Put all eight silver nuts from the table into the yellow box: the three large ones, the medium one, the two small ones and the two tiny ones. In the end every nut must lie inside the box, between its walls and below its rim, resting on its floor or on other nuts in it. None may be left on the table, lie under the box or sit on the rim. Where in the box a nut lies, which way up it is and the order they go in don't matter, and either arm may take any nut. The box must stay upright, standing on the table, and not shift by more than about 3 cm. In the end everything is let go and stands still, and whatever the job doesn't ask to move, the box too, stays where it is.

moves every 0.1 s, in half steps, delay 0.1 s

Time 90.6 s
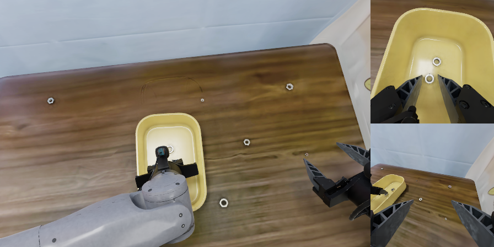C575 R568646275465561571591504542078e627577166 L487687272490591540597501523031e423603218

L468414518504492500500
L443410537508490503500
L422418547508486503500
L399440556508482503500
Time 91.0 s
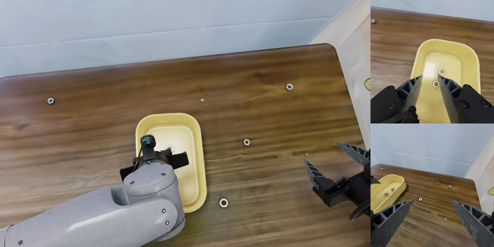C575 R568646275465561571591504542078e627577166 L478672277486590541596501529031e418597218

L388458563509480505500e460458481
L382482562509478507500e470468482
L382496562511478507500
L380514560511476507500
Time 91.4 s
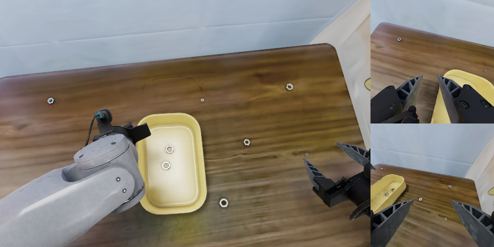C575 R568646275465561571591504542078e627577166 L457664290478587545591502542031e411590214

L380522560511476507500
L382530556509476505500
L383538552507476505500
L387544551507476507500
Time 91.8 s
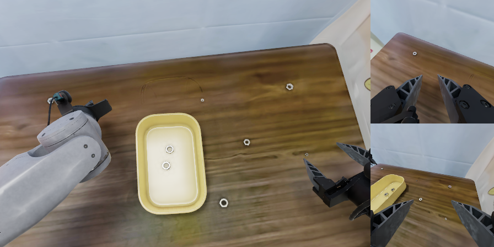C575 R568646275465561571591504542078e627577166 L430670304465581547581502558031e410591214

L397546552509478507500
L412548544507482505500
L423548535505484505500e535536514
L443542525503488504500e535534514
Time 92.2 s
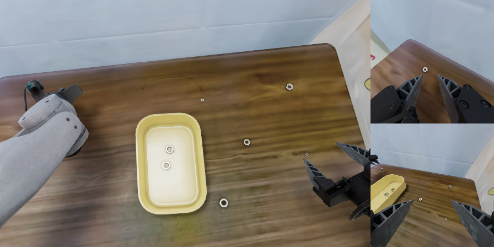C575 R568646275465561571591504542078e627577166 L410678314455576547573501568031e415595217

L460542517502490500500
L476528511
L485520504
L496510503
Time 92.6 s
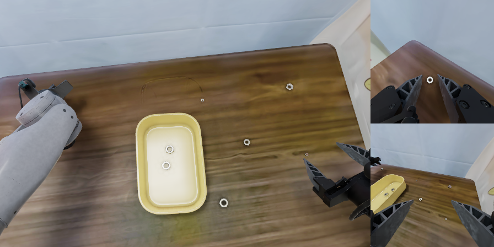C575 R568646275465561571591504542078e627577166 L405684317453576546570500571031e420599219

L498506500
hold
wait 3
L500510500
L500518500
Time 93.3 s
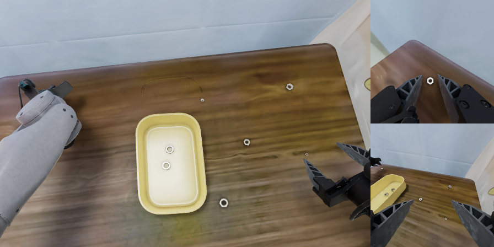C575 R568646275465561571591504542078e627577166 L404686317453576546570500571031e421600219

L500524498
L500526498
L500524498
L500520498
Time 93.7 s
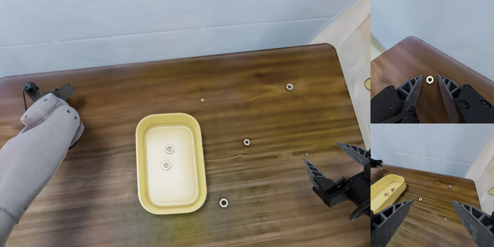C575 R568646275465561571591504542078e627577166 L404690317453576546570500571031e424602220

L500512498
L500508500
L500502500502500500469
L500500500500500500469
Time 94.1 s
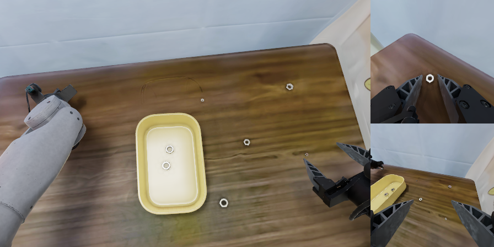C575 R568646275465561571591504542078e627577166 L405692317453575546570500571017e425603220

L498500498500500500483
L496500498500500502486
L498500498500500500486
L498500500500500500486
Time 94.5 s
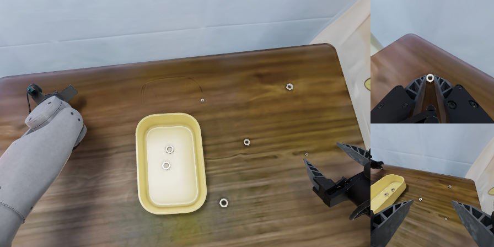C575 R568646275465561571591504542078e627577166 L405692317453575546570500571015e425603220

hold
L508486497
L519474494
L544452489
